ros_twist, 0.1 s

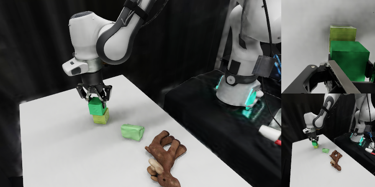R 569 -229 105, 0 0 -100, -77 64 0, 49. Camera 701 343 537, -42 -71 -56, -86 52 -1

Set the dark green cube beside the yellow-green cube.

twist: {linear: {x: 0.088, y: 0.092, z: -0.035}, angular: {x: 0.00, y: 0.00, z: 0.00}}
gripper: {position: 0.009}
